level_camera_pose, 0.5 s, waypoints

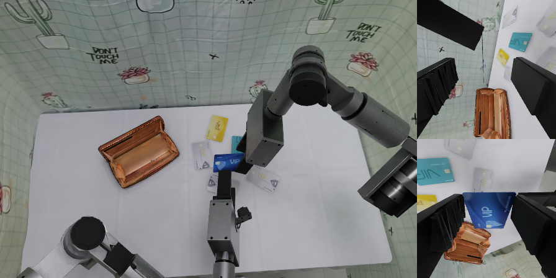R 83 663 230, -27 93 -24, -11 -28 -95, 53. L 44 668 165, 8 32 95, 19 93 -32, 63. Camera 832, 0 92 39, 100 0 0
R521666307473593476489472405053 L511667291508532595519593468063

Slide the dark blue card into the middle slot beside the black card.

R521666307473593476489472405048 L511668295507533594519592466052
